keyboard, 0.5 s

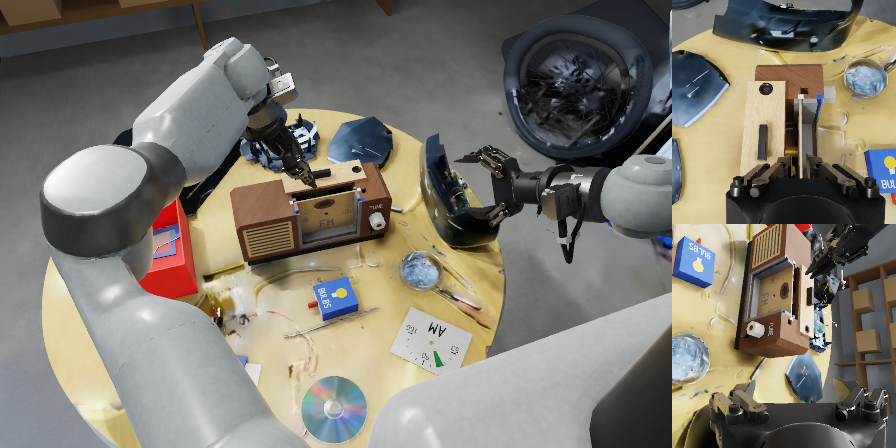R 223 634 584, -54 60 59, -23 -78 58, 88. L -47 698 652, 39 91 12, 26 1 -97, 18. Camera 891, 0 79 62, 100 0 0

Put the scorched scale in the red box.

L> d20 f45 w4 x1
